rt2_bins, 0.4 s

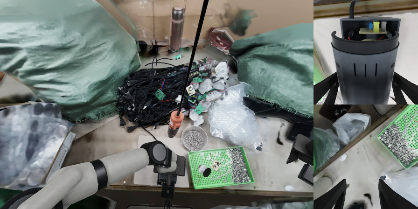R 381 -419 233, -28 1 -96, 60 78 -17, 43. L 383 -28 66, -1 0 -100, 9 100 -1, 69. Camera 296 8 788, 46 3 -89, 3 -100 -2

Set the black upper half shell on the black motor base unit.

0 128 128 128 128 128 128 131 127 128 122 128 128 128 174
